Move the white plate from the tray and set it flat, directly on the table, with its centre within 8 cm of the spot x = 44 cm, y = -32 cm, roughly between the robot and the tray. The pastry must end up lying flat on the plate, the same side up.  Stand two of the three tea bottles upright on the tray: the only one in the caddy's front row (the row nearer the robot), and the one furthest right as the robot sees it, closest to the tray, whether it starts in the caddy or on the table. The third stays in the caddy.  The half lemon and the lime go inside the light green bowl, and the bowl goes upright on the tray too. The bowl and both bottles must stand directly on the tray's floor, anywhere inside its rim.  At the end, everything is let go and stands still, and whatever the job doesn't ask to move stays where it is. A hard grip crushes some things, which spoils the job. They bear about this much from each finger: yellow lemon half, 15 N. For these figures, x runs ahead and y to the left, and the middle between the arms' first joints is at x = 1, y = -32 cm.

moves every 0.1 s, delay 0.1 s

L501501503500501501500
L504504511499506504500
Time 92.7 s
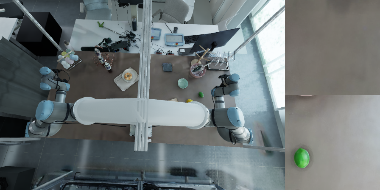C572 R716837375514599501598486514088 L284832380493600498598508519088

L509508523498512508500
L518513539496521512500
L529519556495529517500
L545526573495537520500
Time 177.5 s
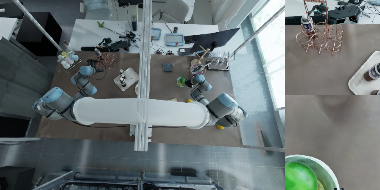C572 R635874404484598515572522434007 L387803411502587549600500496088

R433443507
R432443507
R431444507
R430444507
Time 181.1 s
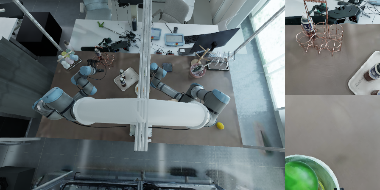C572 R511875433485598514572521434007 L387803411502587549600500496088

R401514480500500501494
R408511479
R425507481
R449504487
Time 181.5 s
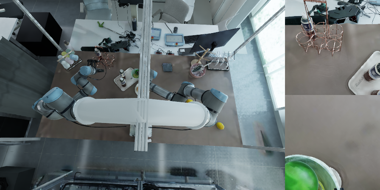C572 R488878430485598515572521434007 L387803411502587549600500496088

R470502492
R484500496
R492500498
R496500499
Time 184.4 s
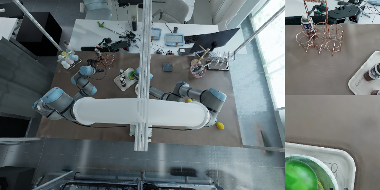C572 R480888428484598515572522434021 L387803411502587549600500496088

hold
hold
R505478496
R510458492
R525446483500500500540
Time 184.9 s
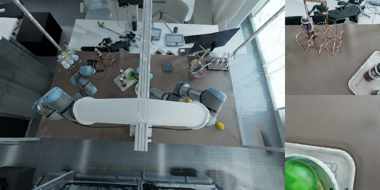C572 R481885427484598515572522434021 L387803411502587549600500496088

R538440477500500500540
R550441470500500500540
R557443465500500499540
R561444462500500499540
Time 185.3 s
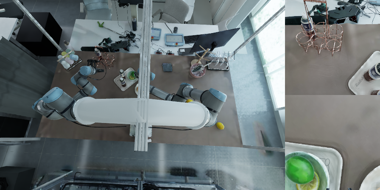C572 R489871420484598515572522434047 L387803411502587549600500496088

R548458470500500499540
R548459470500500500527
R535471479500500500527
R524480486500500500520
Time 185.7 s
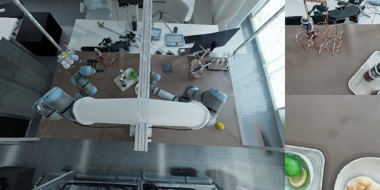C572 R501861412484598515572522434081 L387803411502587549600500496088

R515488493500500500507
R508493497
R504496500
R502498501
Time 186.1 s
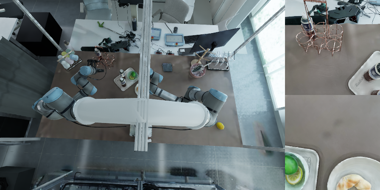C572 R504858410484598515572522434088 L387803411502587549600500496088

R501499501
hold
hold
hold
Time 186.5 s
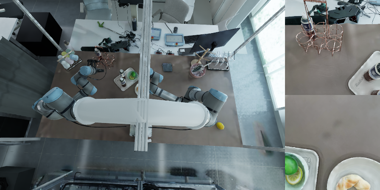C572 R504858410484598515572522434088 L387803411502587549600500496088

hold
hold
hold
hold
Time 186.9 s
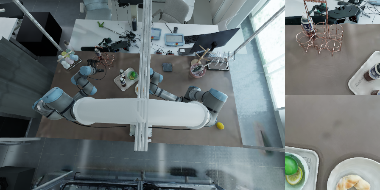C572 R505858410484598515572522434088 L387803411502587549600500496088

hold
hold
hold
hold
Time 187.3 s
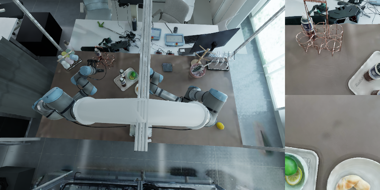C572 R505858410484598515572522434088 L387803411502587549600500496088

hold
hold
hold
hold
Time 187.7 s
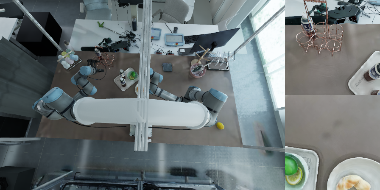C572 R504858410484598515572522434088 L387803411502587549600500496088

done
